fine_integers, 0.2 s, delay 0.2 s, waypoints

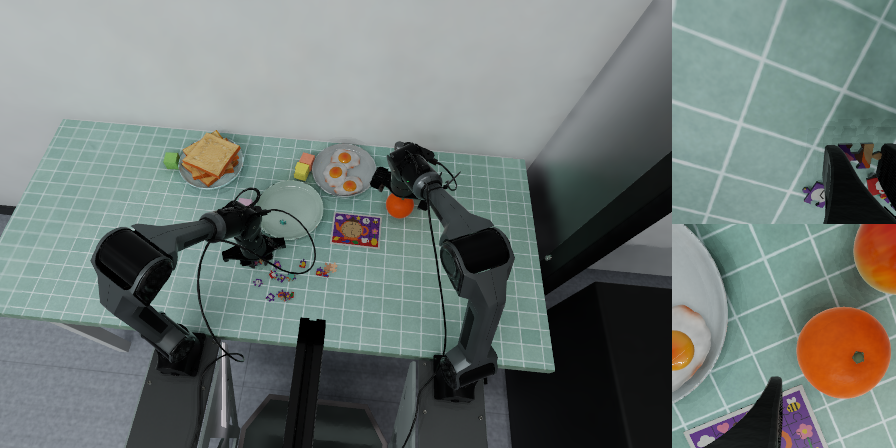R 404 -168 101, 23 -10 -97, -40 -92 0, 99. L 221 172 31, -1 0 -100, 35 -94 -1, 23. Camera -153 -37 979, 46 3 -89, 9 -100 2
40370,-16771,10083,30025,-6208,3831,9885,22074,17205,3129,-30850,-5628,220,2293

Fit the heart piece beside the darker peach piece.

40411,-16804,10054,30020,-6200,3843,9980,22199,17112,3880,-30943,-5559,-75,2122
